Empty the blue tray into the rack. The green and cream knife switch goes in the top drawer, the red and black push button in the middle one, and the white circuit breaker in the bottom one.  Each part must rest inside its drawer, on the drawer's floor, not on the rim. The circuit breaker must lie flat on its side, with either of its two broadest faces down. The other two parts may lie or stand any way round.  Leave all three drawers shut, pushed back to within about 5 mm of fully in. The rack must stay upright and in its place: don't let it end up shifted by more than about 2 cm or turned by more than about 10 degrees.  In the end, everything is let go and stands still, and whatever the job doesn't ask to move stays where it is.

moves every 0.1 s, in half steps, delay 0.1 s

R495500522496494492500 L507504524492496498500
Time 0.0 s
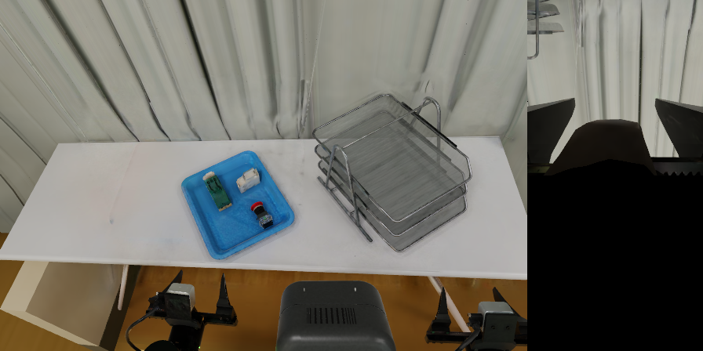C553 R566679315509511599400501509084 L444674329515507599401497515084

R491500547491490486500 L515508547484492497500
R483494579491482477500 L523498579478484493500
R478486599490476469500 L528492601473478492500
R472504604490472465494 L530506606469476490500
R470526598488470463494 L530524602463474490500
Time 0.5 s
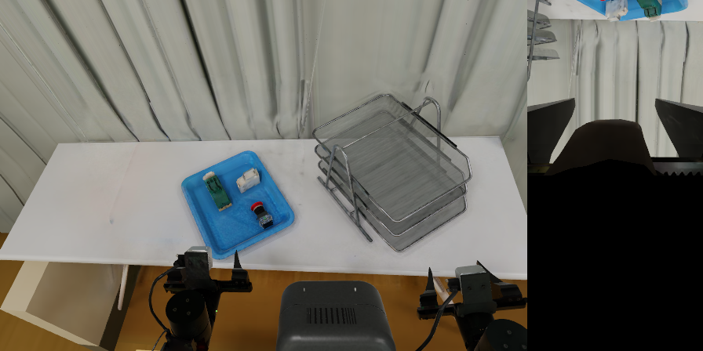C553 R563682330501525597401516497083 L450679344507530595400502507084

R467554586486470463488 L530546594457472488500
R467564578486472465488 L527560587453472489500
R464574572484472467488 L525574577451472491495
R466574570484474467488 L526576571451474491495
R469568560486476471488 L526578571449474491495
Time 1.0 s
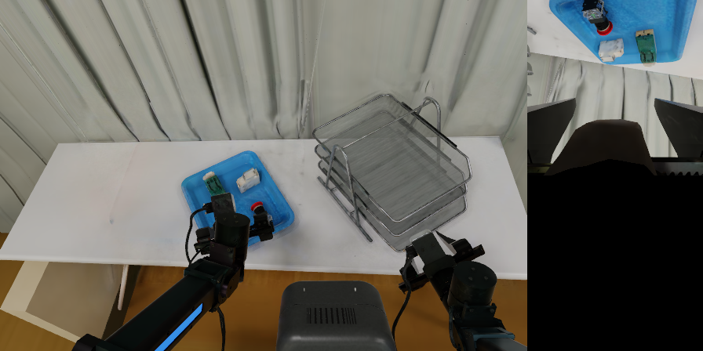C553 R557697349490541591412539472064 L458690367493561579401508485082

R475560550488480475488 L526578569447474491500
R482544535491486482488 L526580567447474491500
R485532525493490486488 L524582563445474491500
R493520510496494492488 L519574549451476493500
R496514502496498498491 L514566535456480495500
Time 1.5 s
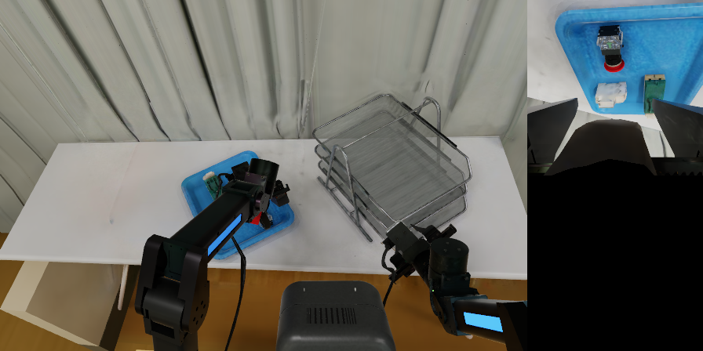C553 R553707359486549586423550459043 L466706386487586549407506464078

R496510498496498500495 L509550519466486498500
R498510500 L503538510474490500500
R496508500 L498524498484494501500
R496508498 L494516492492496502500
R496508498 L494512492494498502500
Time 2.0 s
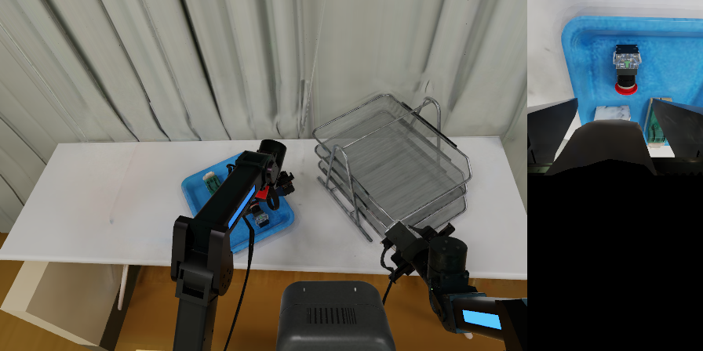C553 R553707359486550585424550458037 L469713392486594531410501456078

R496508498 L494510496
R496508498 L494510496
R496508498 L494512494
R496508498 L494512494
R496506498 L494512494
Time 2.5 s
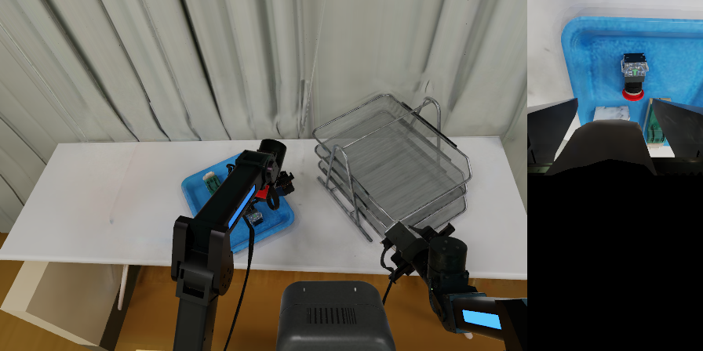C553 R553708359486550585424550458037 L469713392486594531410501455078

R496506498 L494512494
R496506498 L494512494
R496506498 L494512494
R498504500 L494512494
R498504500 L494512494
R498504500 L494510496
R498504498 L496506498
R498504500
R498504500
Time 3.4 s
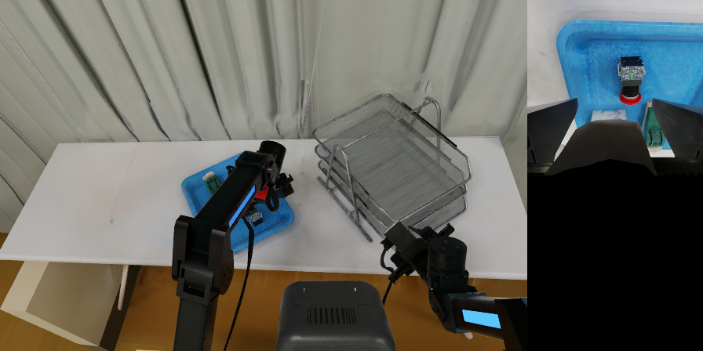C553 R552708359486551585424549458037 L469715391485595529411500455078

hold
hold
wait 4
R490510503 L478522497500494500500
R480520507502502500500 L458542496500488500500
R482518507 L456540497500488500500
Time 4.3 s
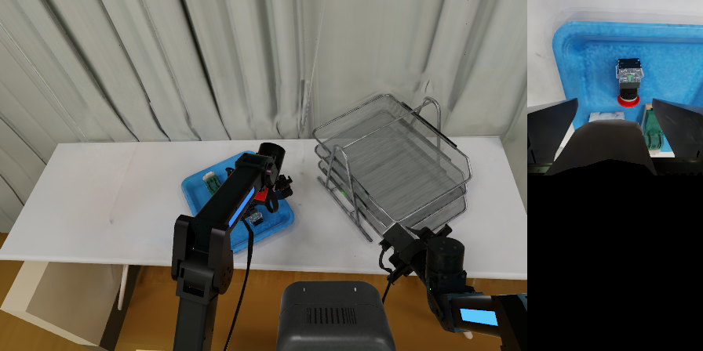C553 R551710359485551584425549456037 L466718390484595528411499453078

R491508513 L477538509504494500500
R493502518 L495544512
R491502517 L499550510
R495504512 L498540506
R497502512500504500494 L496528508
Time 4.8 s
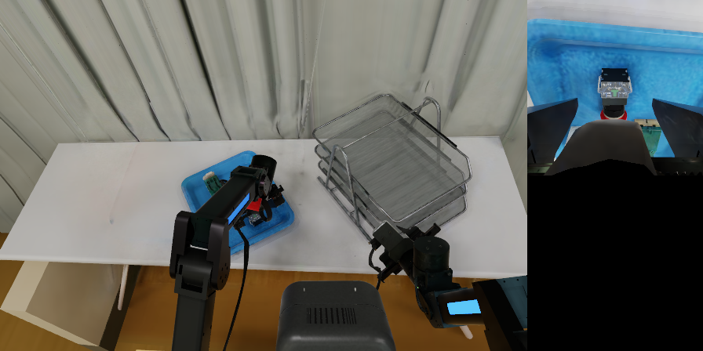C553 R547712362485551585424550457037 L462728391483594528414499449078

R499500514500504500494 L496524508
R499500512 L498522506
R498502508 L498520506
R500502504 L500510506
R500502504498504500494 L500508506
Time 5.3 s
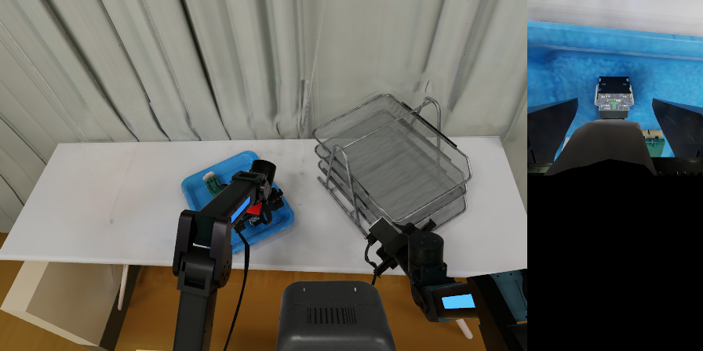C553 R546712365485550585424550458031 L461733392482594528414499449078

R500502508498504500494 L500510506
R499502510498502500495 L498514506
R498504508 L498514506
R498502504498502500488 L500508504500502498494
R500500502500502500494 L502502504502502498494
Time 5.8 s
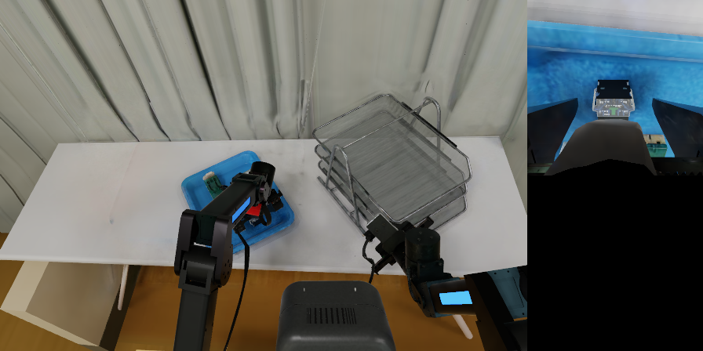C553 R545713367486551585424549457023 L460736393482594528414499449077

R502500502500502500489 L504500502500502498488
R502500500500502500491 L504500500500502498488
R502500500500502500492 L504500500500502498488
R502500500500502500495 L504500500500502498488
R504500500500502500495 L504500500500502498488
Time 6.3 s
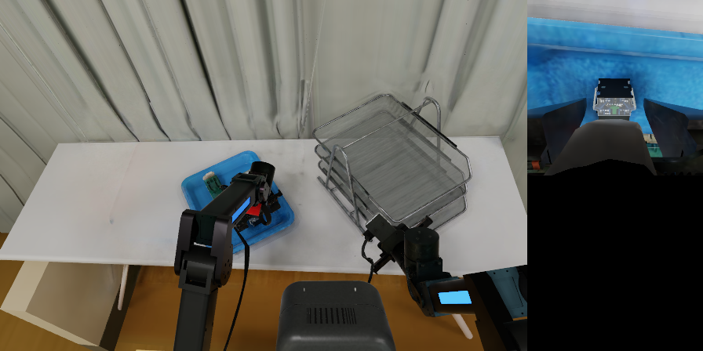C553 R545713367486551585424550457005 L460736394482594528414499449058

L504500498500502498488
L504502498500502498488
L504500500500502498488
R502500500500502500504 L504498500500502498488
L504498500500502498488
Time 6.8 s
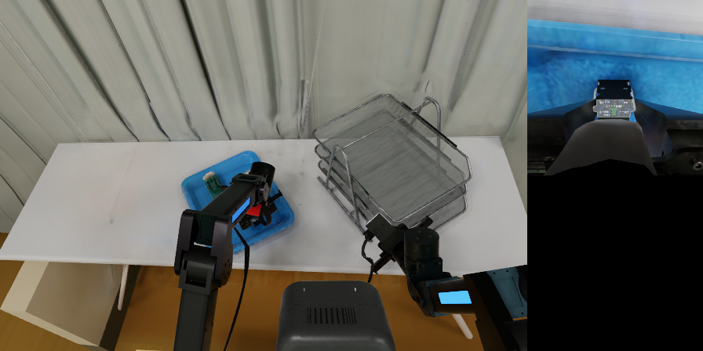C553 R545713367486551585424549458004 L460736394482594528414499449036

L504498500500502498488
L504498500500502498494
L504498500500502498494
L504500500500500498494
L504500500500500498504
